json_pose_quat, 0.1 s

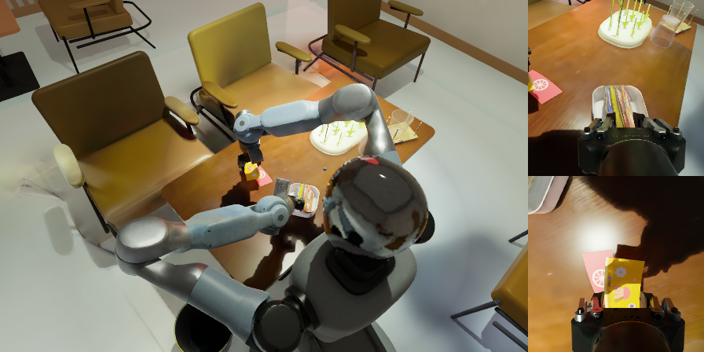R 591 -125 67, 19 -13 -97, 30 95 -7, 57. L 336 -163 119, 28 -66 -70, -83 -53 16, 29. Camera -105 327 1098, 49 -36 -79, -59 -81 1
{"right": {"position": [0.591, -0.125, 0.067], "rotation": [0.102, 0.145, 0.983, -0.049], "gripper": 0.057}, "left": {"position": [0.336, -0.163, 0.119], "rotation": [0.249, 0.821, -0.417, 0.300], "gripper": 0.029}}

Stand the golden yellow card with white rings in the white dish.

{"right": {"position": [0.584, -0.122, 0.082], "rotation": [0.093, 0.210, 0.972, -0.048], "gripper": 0.052}, "left": {"position": [0.342, -0.155, 0.132], "rotation": [0.207, 0.788, -0.481, 0.323], "gripper": 0.030}}
